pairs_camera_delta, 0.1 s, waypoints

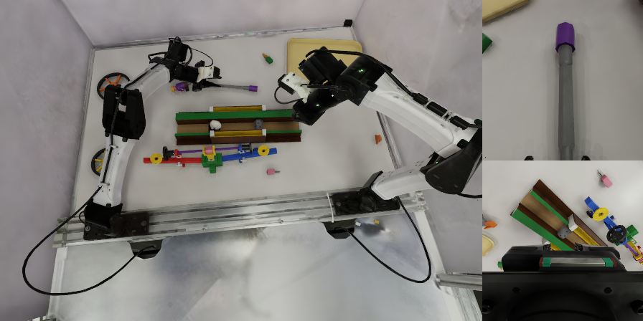R 163 -132 759, -29 14 95, -67 67 -31, 31. L -88 -300 1026, 85 10 51, -11 99 1, 29. Camera 885, -2 -36 -93

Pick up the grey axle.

R: position x=+0 y=+0 z=+0 rotation rx=-0.1 ry=+0.3 rz=-0.2 grip=+1 | L: position x=+3 y=+3 z=+4 rotation rx=+0.8 ry=-0.4 rz=+0.7 grip=-1
